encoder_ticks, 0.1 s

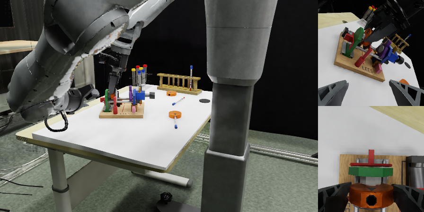R joints -4 -58 -34 -82 119 33 -22, 476 -129 98, 23 13 -96, 45 -89 -1, 52. L joints 44 -52 -7 -51 -73 4 -62, 428 66 116, 8 -95 -30, -77 -25 59, 49. Camera -139 736 389, 41 -85 -32, -90 -43 0
1997,1393,1661,1109,3398,2421,1798,52,2547,1451,1964,1467,1220,2090,1340,49

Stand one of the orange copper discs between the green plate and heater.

1991,1388,1660,1117,3394,2417,1803,11,2547,1451,1964,1467,1220,2090,1340,50
